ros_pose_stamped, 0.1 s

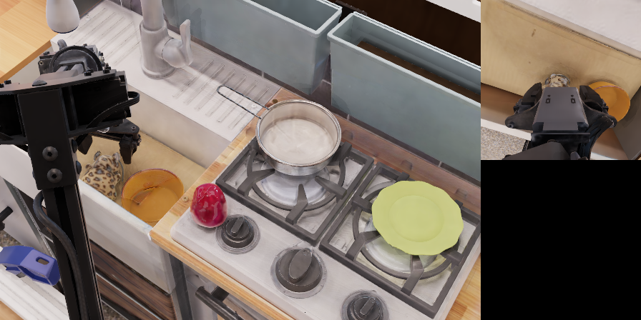R 274 291 -42, 1 2 -100, 34 -94 -2, 55. Camera -20 -122 587, 48 33 -81, 57 -82 0
pose: {position: {x: 0.2745, y: 0.2915, z: -0.0419}, orientation: {x: -0.985, y: -0.173, z: -0.007, w: 0.009}}
gripper: {position: 0.0555}

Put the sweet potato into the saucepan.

pose: {position: {x: 0.2713, y: 0.2686, z: -0.0024}, orientation: {x: -0.970, y: -0.243, z: -0.002, w: 0.008}}
